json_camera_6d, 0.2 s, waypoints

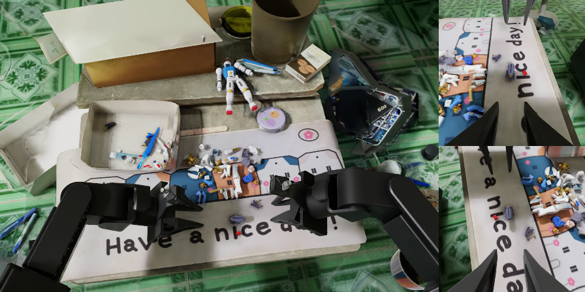R 111 125 738, -63 30 72, 12 -88 47, 30. L -44 141 765, 86 20 47, 5 87 -48, 30. Camera 787, 0 -47 -88
{"right": {"position": [0.111, 0.125, 0.738], "rotation": [-0.769, -0.378, -0.516, 0.118, -0.877, 0.466], "gripper": 0.030}, "left": {"position": [-0.044, 0.141, 0.765], "rotation": [0.506, -0.440, -0.742, 0.054, 0.874, -0.482], "gripper": 0.030}}

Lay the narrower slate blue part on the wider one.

{"right": {"position": [0.111, 0.125, 0.739], "rotation": [-0.769, -0.378, -0.516, 0.118, -0.876, 0.467], "gripper": 0.031}, "left": {"position": [-0.040, 0.134, 0.759], "rotation": [0.496, -0.432, -0.753, 0.049, 0.880, -0.473], "gripper": 0.032}}
